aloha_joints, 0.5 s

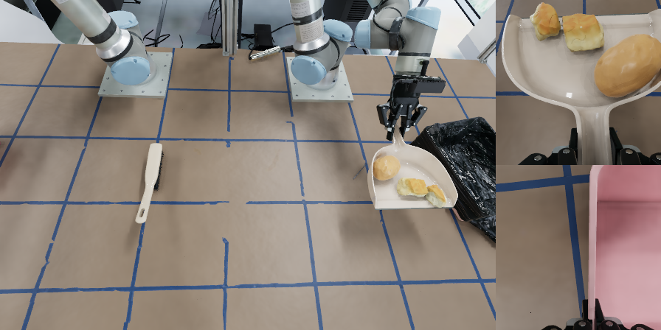R joints 19 -71 107 -128 -87 -155, 317 -861 81, 5 -1 -100, 99 -11 5, 6. L joints -37 -64 -148 -32 60 45, 419 480 181, 63 0 -78, 0 -100 0, 31. Camera 874 2 792, -50 7 -86, 3 100 6
[-0.642, -1.122, -2.588, -0.558, 1.042, 0.791, 0.35, 0.324, -1.236, 1.860, -2.234, -1.515, -2.712, 0.06]

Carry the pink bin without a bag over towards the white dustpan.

[-0.642, -1.122, -2.588, -0.558, 1.042, 0.791, 0.00, 0.313, -1.424, 1.750, -1.956, -1.463, -2.770, 0.00]
